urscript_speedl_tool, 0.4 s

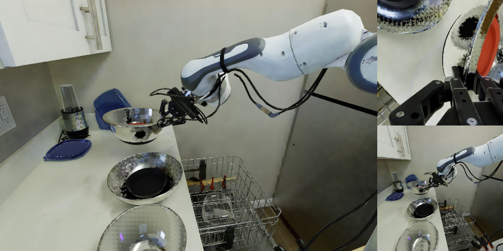R -107 312 724, -65 75 11, -72 -66 22, 20. Camera 505, 1 41 91, 100 -2 0

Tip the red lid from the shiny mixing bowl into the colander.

speedl(in_tool([0.260, -0.051, -0.076, 0.08, 0.23, 0.31]), a=5)
rq_move(254)
